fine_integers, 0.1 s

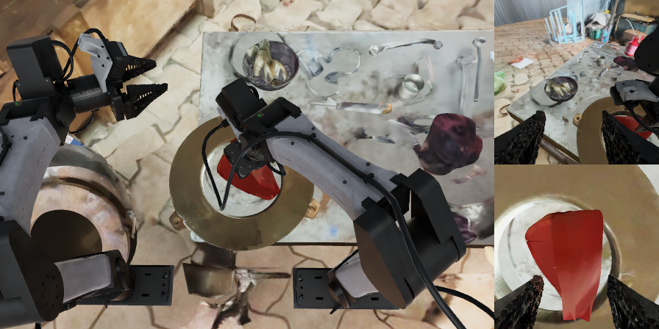R 256 -36 81, 19 12 -97, 54 -84 0, 61. L 346 138 241, 46 -85 -25, -88 -48 3, 56. Camera -31 -40 803, 35 2 -94, 2 -100 -1
25615,-3647,8126,-29433,-8561,-3337,6133,34611,13763,24112,18010,-10385,13680,5609

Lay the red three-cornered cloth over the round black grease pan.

26389,-3422,6407,-29243,-8519,-3728,6236,34611,13763,24112,18009,-10388,13681,5640
